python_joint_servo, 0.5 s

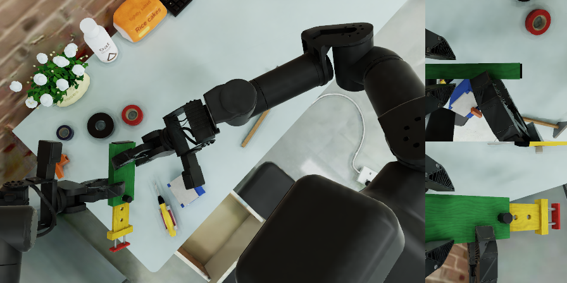R joints -44 -39 73 -112 42 4 32, 418 115 169, 36 74 -57, 24 51 82, 70. L joints -81 52 -87 -97 62 66 -49, 395 166 168, -24 -52 -82, -76 -43 49, 37. Camera 199 22 998, 11 -12 -99, -73 -69 0
right.servo_j([-0.760, -0.675, 1.279, -1.947, 0.729, 0.078, 0.558])
right.gripper.move(0.070)
left.servo_j([-1.406, 0.913, -1.510, -1.691, 1.086, 1.160, -0.859])
left.gripper.move(0.037)

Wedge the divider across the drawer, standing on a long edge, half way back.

right.gripper.move(0.030)
left.servo_j([-1.363, 0.904, -1.497, -1.691, 1.112, 1.136, -0.800])
left.gripper.move(0.036)
